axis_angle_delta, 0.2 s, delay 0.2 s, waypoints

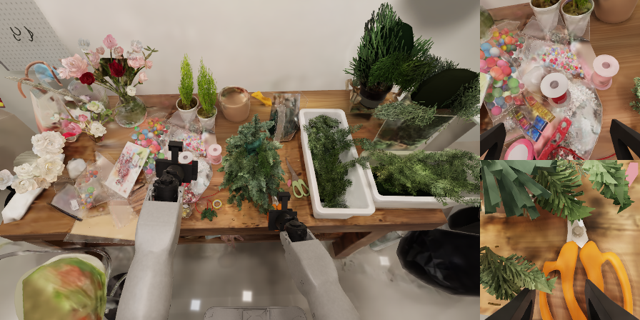R 488 -73 55, 62 15 -77, 7 -99 -13, 43. L 606 276 241, 81 6 -59, -2 -99 -13, 89. Base. Head 0 57. Camera 159 58 949, 54 1 -84, 0 -100 -1

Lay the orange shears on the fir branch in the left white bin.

right position: 0.2 -0.5 0.0; gripper: 4.4
left position: 0.0 0.0 0.0; rotation: -0.72 -0.61 -0.33 0.1
base: 0.0 0.0 0.0
